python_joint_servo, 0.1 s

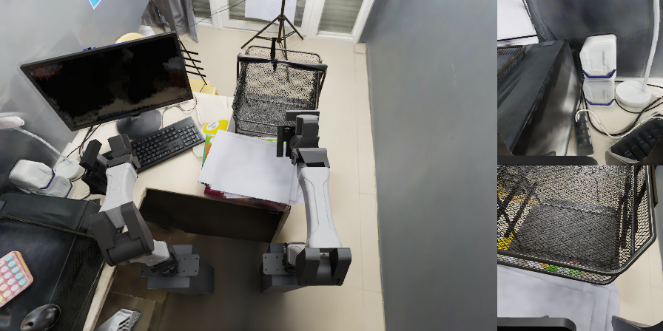R joints -1 72 72 -42 -1 -1, 334 -213 217, 73 0 -68, 0 -100 0, 74. L joints 21 85 57 -28 -64 -41, 244 450 143, -8 93 -37, 98 1 -19, 59. Camera -121 -48 984, 46 -2 -89, -2 -100 1
right.servo_j([-0.013, 1.263, 1.252, -0.738, -0.009, -0.009])
right.gripper.move(0.074)
left.servo_j([0.358, 1.488, 0.996, -0.488, -1.110, -0.720])
left.gripper.move(0.059)

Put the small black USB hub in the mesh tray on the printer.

left.servo_j([0.362, 1.543, 0.895, -0.318, -1.142, -0.809])
